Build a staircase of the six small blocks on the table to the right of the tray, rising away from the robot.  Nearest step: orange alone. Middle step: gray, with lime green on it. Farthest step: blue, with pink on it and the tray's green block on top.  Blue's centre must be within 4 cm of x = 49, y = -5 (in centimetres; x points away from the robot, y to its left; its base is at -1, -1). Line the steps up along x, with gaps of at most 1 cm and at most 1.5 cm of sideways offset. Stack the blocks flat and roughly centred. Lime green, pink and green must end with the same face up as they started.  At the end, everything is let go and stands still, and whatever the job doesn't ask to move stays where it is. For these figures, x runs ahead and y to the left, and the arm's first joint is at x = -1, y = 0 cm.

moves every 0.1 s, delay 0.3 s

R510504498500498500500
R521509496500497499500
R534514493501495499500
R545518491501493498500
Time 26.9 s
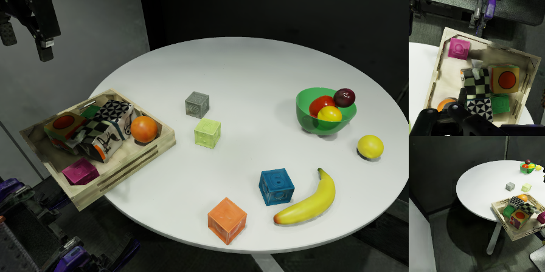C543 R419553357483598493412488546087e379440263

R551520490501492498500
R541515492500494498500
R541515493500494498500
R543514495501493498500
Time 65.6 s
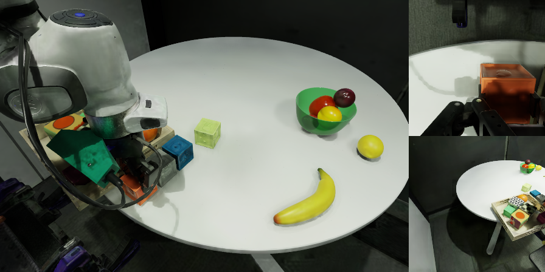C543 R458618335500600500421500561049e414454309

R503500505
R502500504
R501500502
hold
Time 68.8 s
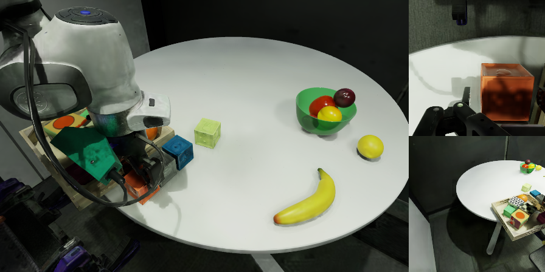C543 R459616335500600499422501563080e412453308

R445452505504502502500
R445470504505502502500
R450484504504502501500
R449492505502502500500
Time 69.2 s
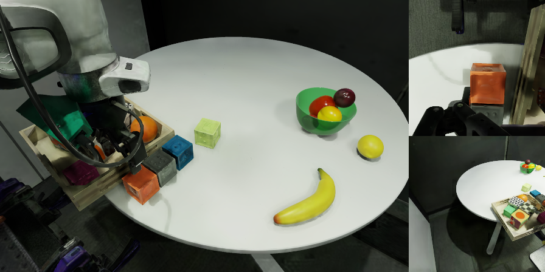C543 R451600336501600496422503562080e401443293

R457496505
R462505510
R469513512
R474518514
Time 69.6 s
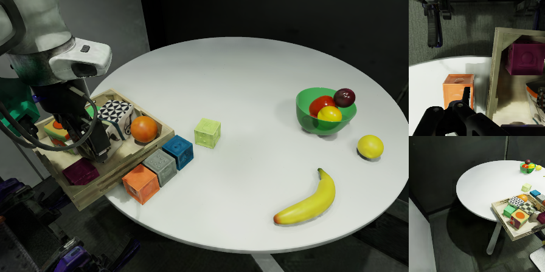C543 R437594337500600499423501564080e395440279

R478521514502501500500
R483521512
R490522509
R495521506
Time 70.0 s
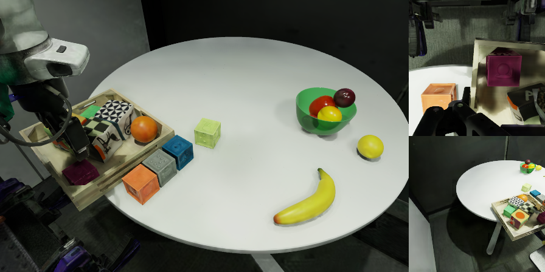C543 R428596340499600499423500564080e394440279

R499519504
R501518504
R502516504
R503516504501498498500
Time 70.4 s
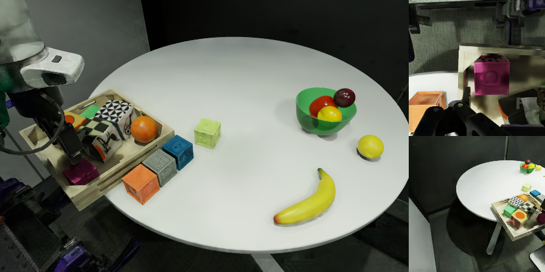C543 R423600342498600499425500566080e394441286

R503516505501498498500
R504513505501498498500
R505510505501498498500
R507507504501498497500
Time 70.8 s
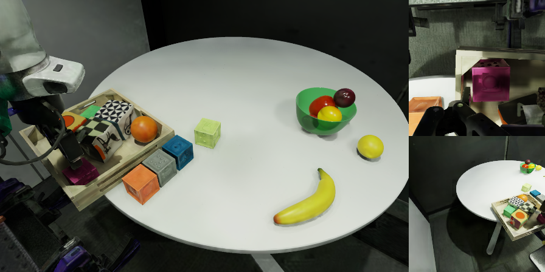C543 R422604341498600499425499566080e394442292

R507505504502498498500
R507505504502498498500
R507505503502499498500
R506505501
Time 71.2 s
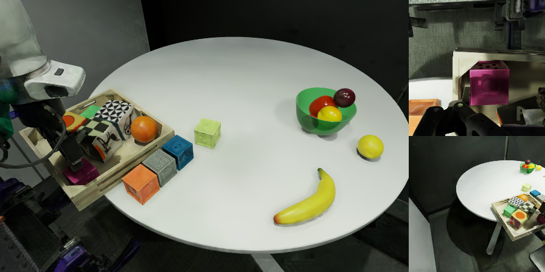C543 R422605342498600499425499566080e394443295

R505504500
R504502500
R502500501
hold
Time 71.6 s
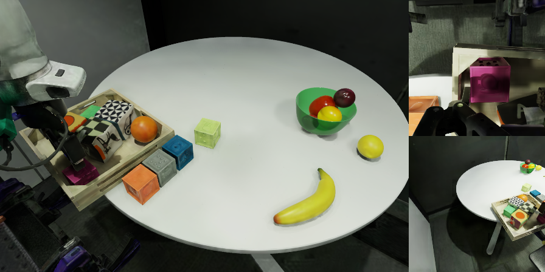C543 R423606342499600500424499565080e394443297

hold
hold
hold
hold
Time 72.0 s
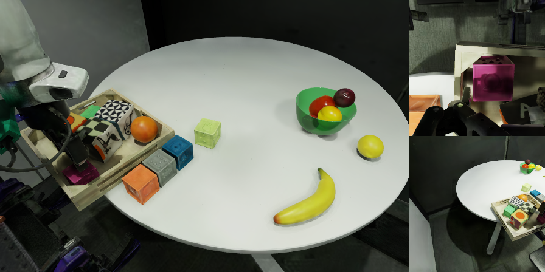C543 R424607343500600500424500565080e394444298

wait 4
R499506497500499500500
R499512495
R499518495
R501523494
R502524495
R503522497
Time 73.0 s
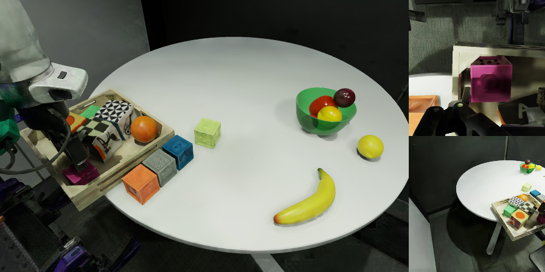C543 R423607343499600501424499565080e394444299

R503516499
R503512501
R503508501
R502506502
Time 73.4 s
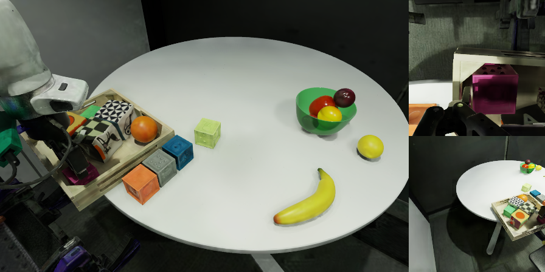C543 R423612341500600501424499565080e397446304

R502505501499499500460
R502504501499499500460
R502504500499499500460
R501504500499499500460
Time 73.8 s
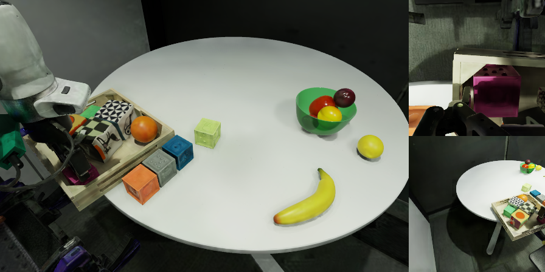C543 R423613341500600500424499565079e398448306

R501502500500499500460
R501501500500500499460
R501501499500500499460
R501501499500500499460
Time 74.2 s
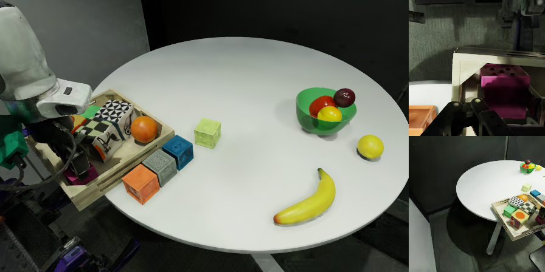C543 R423614341499600500423500564049e398448307

R501501499500500499460
hold
hold
hold
